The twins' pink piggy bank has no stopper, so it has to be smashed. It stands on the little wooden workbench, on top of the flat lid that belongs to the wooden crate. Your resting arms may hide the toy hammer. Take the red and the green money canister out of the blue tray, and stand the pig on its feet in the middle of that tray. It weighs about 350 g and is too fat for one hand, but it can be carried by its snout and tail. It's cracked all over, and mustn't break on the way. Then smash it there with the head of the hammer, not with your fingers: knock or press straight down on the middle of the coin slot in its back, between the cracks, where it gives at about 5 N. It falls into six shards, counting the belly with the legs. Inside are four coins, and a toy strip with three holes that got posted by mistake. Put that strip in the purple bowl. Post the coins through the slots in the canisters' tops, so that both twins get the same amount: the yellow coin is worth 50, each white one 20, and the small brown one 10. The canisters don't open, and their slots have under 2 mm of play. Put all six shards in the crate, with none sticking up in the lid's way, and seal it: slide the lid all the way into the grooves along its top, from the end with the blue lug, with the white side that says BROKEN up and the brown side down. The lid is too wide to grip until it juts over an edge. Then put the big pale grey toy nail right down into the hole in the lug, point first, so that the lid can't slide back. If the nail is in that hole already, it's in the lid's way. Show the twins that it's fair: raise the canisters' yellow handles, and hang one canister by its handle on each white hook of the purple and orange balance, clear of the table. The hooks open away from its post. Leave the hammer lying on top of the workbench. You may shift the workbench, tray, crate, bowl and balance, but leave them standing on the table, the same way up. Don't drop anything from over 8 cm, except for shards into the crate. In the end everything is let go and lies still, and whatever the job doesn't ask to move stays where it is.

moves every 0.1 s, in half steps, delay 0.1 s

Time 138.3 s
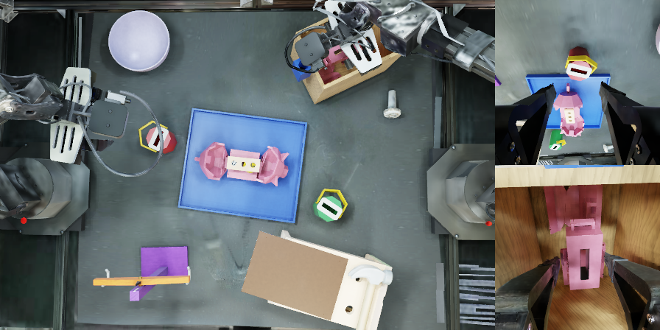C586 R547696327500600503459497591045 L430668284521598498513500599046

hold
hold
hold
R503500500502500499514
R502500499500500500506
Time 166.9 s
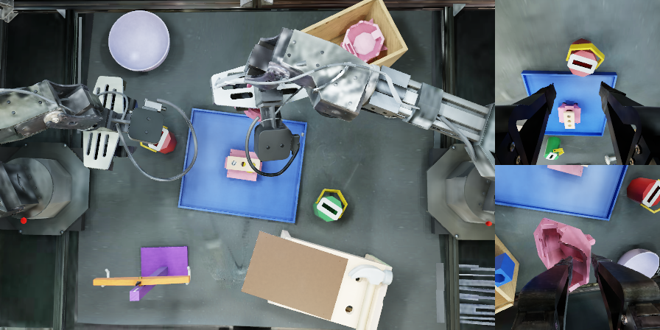C586 R498661297477597499403477489017 L440673281513599497510502599046

R569490555500488503490 L579520484502500506500
R566490552500486503490 L579518484504500505500
R568492554500488503490 L578520482505502506500
R569492552500486500490 L579518481504502505500
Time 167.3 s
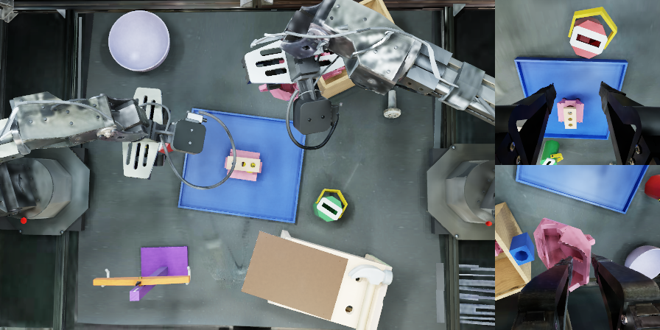C586 R509661305476597496405476479017 L453678278507600497509502600046

R568492554500488500490 L576518481502502506500
R569494552500488500490 L578516482504500505500
R571494551498486501490 L578516482504500505500
R570496550498486501490 L576514481504500505500
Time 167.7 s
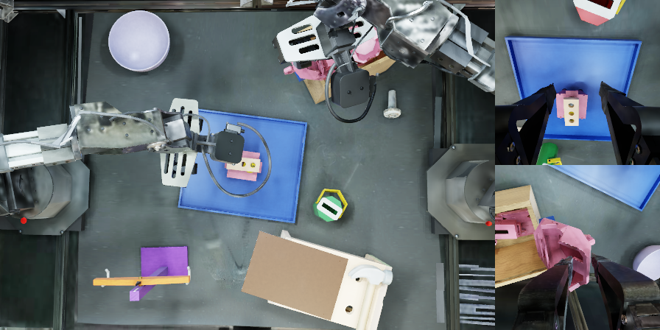C586 R520661314477597495408476470017 L466683275502600498509501600046

R562496546500490500490 L576514481502500506500
R554494539500490500490 L578512482502500506500
R547496534500492500490 L574510480504500505500
R531496524 L549500487
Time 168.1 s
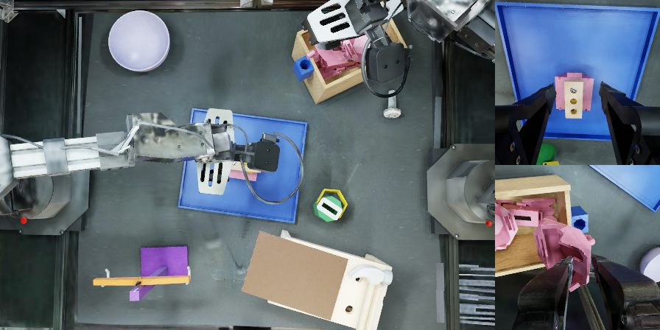C586 R530660321477597493411476462017 L479688272496600499508501600046

R521502517500498500490 L540500489503502500500
R515506509 L539500492
R515506509 L537502492503500500500
R514506512 L533500490
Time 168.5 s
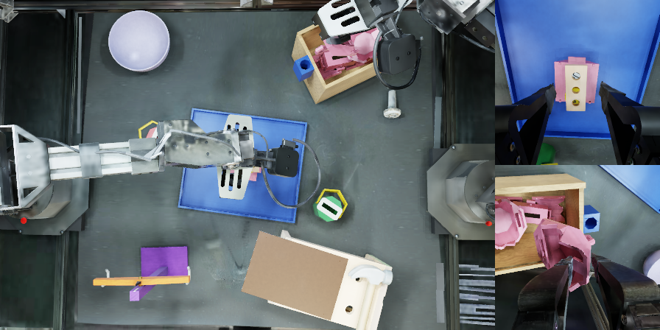C586 R533661323478597492411476460017 L485691270493600500508501600046

R510502510 L522492493
R507504509500500500490 L512494496
R505506506 L506496498500502497500
R504508505 L506498498
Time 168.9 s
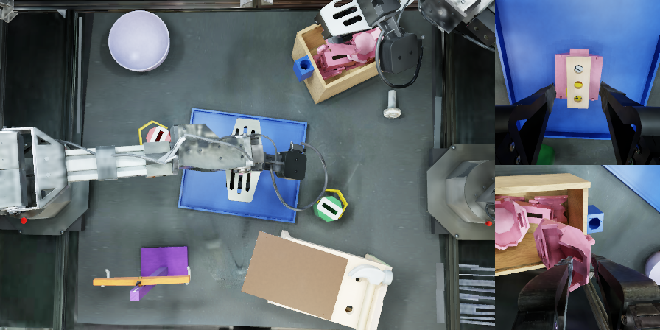C586 R534662324478597492412476460017 L488693269492600500508501600046

R505510506497500500490 L503502498
R505510506 L503498498502500499500
R506510508 L502494499502500496500
R505510509 L506486498502502493500
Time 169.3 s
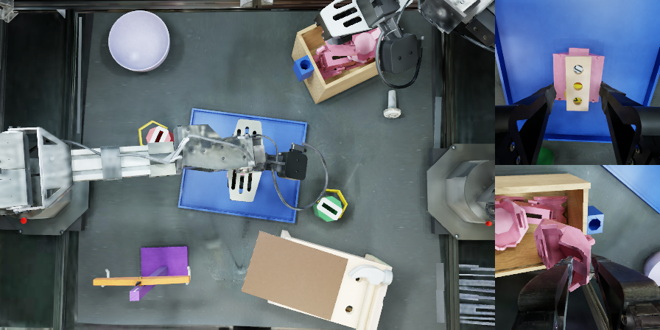C586 R534663324477597492412476459017 L488696269492600500508501600046

R506508508 L506482498502502493500
R506510508 L503482498
R505506506 L500482497
R502504503 L502482499
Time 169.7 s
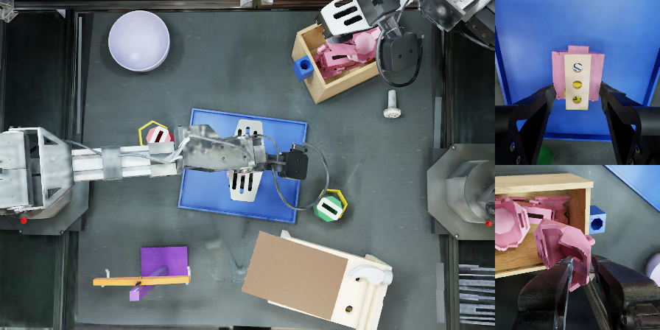C586 R534664324478597491412476460017 L489696269493600500507500600046

L500482497
L500482497
L502486499
L502490499
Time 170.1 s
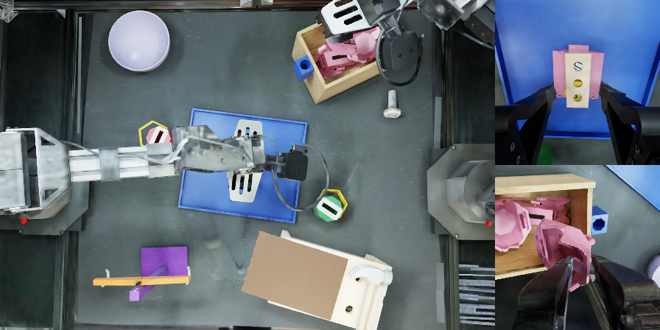C586 R535664324478597491412476460017 L489695269494600501508500600046

L502494499
hold
hold
hold
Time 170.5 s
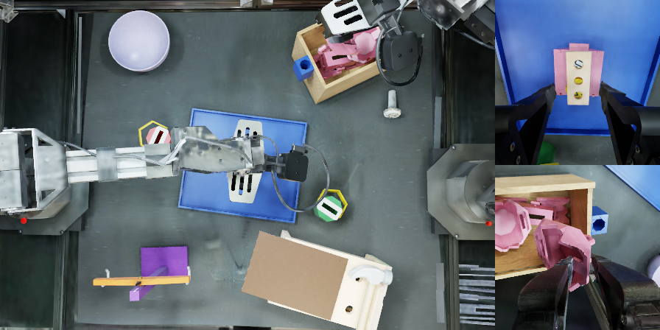C586 R535664324478597491412476460017 L489694269494600501508500600046

hold
R497516500 L496510501
R500534500499502498490 L491520502
R500558497 L491526502
R502572499 L497524502
R500574497 L498520501
